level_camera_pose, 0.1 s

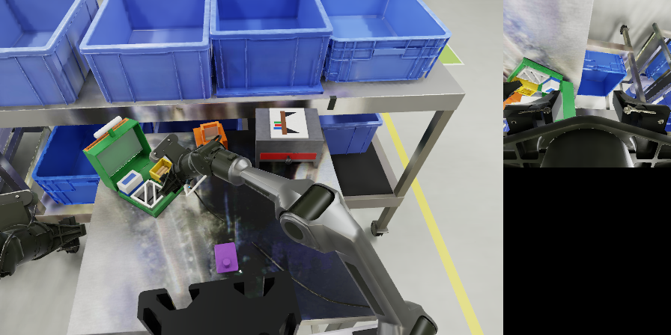R -203 681 569, -53 74 42, -53 9 -84, 56. L -388 579 330, -16 77 62, -97 0 -26, 74. Camera 739, 0 76 66, 100 0 0
R449670392447574542447509416056 L403645333484577562403500474074

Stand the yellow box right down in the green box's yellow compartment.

R449671391447574541447509416015 L403645333483576562403500474074
